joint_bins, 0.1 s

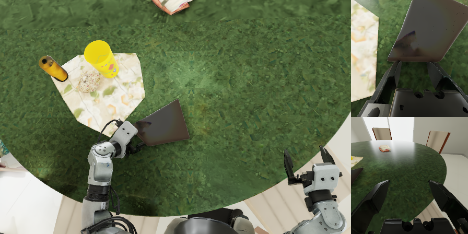R joints -27 -8 -32 -50 -24 72 67, 308 -204 160, 93 27 -26, 27 -96 -2, 82. L joints -18 57 10 1 -15 47 -55, 292 279 17, 53 -35 -77, -55 -84 1, 52. Camera 145 24 866, 27 16 -95, 19 -97 -11

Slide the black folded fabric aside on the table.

128 128 128 128 128 128 128 255 121 127 123 130 129 129 128 157
